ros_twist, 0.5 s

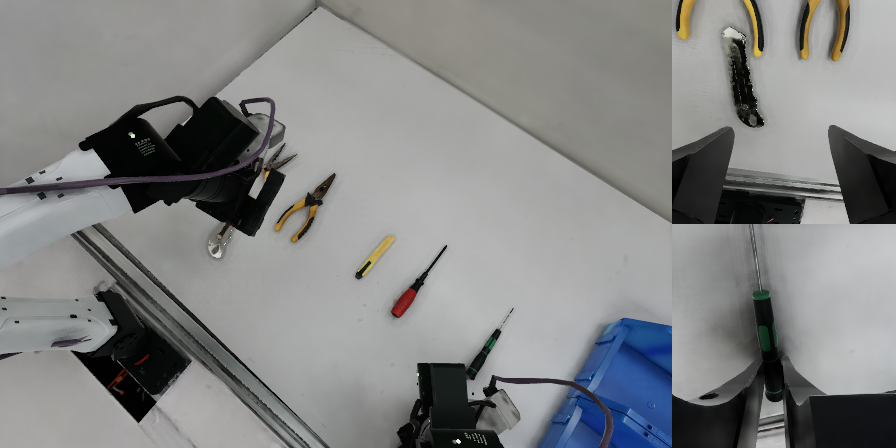R 181 -156 15, 14 -8 -99, -34 -94 3, 15. L 269 275 138, 40 7 -91, 15 -99 -1, 78. Camera 155 -24 759, 28 24 -93, 63 -77 -1

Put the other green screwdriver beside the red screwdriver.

right_twist: {linear: {x: 0.004, y: 0.002, z: 0.086}, angular: {x: 0.00, y: -0.01, z: 0.00}}
right_gripper: {position: 0.000}
left_twist: {linear: {x: 0.000, y: 0.000, z: 0.000}, angular: {x: 0.00, y: 0.00, z: 0.00}}
left_gripper: {position: 0.078}
